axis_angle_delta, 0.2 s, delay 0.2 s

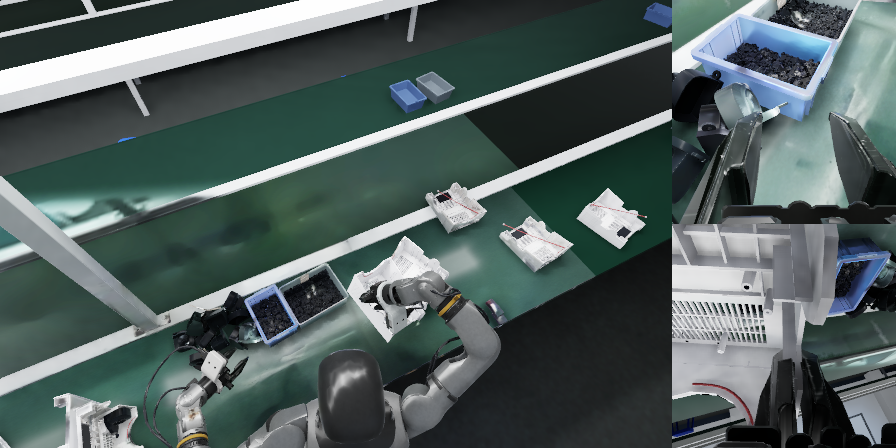R 283 -57 254, 32 51 -80, -51 80 31, 3. L 199 286 126, 73 -55 -41, -60 -80 0, 37. Camera -104 32 1154, 57 -3 -82, -8 -100 -2

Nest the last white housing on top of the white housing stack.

right position: 6.5 -9.2 -0.9; rotation: -0.64 -0.72 0.27 26.7; gripper: 0.0
left position: 0.0 0.0 0.0; rotation: 0.47 -0.65 0.59 0.1; gripper: 3.8
